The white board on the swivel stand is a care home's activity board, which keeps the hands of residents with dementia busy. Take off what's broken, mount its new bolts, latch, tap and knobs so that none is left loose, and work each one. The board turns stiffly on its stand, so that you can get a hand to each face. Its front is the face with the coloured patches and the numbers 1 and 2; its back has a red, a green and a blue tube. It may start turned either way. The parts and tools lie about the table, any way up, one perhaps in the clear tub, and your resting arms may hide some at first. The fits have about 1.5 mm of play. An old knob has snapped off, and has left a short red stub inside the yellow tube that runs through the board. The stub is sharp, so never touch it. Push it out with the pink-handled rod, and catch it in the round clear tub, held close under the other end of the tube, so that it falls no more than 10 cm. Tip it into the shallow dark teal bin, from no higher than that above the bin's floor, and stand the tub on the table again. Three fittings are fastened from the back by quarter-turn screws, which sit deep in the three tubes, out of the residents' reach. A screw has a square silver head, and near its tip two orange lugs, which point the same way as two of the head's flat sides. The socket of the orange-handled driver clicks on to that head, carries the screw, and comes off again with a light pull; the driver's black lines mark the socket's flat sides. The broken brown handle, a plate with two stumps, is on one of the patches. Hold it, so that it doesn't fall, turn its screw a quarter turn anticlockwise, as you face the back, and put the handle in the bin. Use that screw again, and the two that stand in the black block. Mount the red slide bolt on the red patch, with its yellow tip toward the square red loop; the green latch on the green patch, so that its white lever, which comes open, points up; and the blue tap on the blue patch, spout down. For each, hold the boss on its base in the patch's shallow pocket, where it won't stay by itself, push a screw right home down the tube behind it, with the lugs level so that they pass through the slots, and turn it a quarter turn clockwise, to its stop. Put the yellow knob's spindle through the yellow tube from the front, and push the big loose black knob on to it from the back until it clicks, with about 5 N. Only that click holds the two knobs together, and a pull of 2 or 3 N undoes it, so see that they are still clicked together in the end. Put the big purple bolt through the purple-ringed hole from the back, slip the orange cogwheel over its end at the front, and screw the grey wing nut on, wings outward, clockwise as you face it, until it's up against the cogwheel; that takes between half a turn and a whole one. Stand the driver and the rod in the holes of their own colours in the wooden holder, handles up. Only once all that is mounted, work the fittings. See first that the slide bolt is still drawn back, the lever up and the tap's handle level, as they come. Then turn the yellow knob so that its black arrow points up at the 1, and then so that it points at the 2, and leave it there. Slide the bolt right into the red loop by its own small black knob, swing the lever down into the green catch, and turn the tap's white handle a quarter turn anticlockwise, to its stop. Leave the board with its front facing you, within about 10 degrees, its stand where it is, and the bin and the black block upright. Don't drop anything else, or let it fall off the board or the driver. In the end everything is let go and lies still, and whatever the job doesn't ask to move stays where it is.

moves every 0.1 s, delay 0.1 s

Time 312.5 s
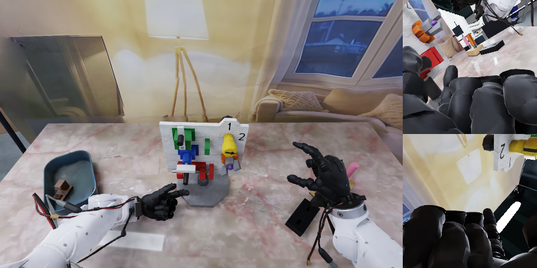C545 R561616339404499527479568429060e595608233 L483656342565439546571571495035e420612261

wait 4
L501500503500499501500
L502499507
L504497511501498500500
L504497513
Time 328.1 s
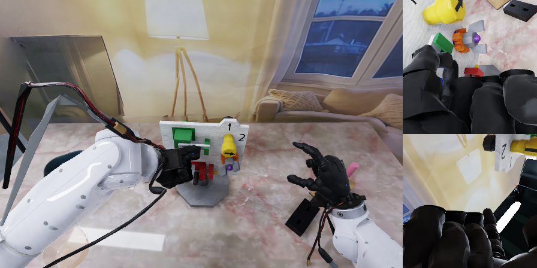C545 R561616339404499527479568429060e595608233 L496615348561498579503600501014e406601267

L504503499501501510500e502489515
L502506498500500512500e501486518
L502507498500501511500
L501507498500501508500
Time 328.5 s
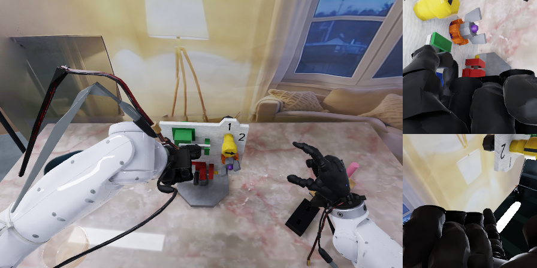C545 R561616339404499527479568429060e595608233 L496615348561504579490599503014e407598272

L501507498499501504500
L501507498e498494504
L501507497e497495503
L500507497
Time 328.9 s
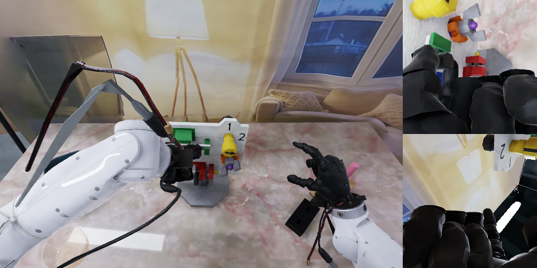C545 R561616339404499527479568429060e595608233 L497615348561505579488599503014e407596274

L500507497
L500507497
L500507497
L500507497
L500507497498500501521
L500507497498500501521
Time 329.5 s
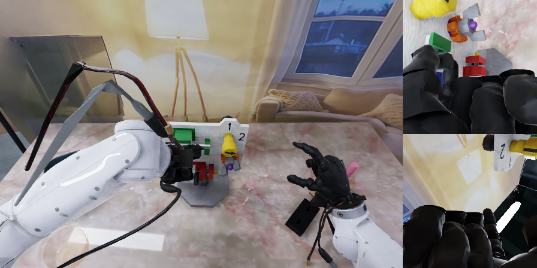C545 R561616339404499527479568429060e595608233 L497617348561507579487599502026e407596274

L499504499499500501511
hold
hold
hold
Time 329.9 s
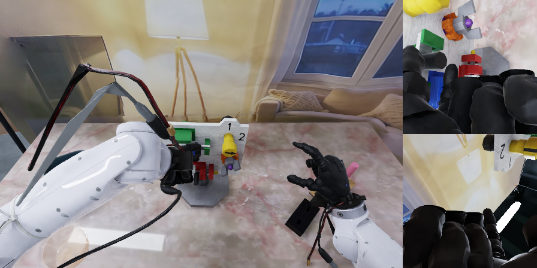C545 R561616339404499527479568429060e595608233 L496618347561507579487599501031e407596273

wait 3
L500499500500500498500
L499498500500500497500
L494498498500500496500
L490497497500500495500e481488495
L481496492500499496500e473484491
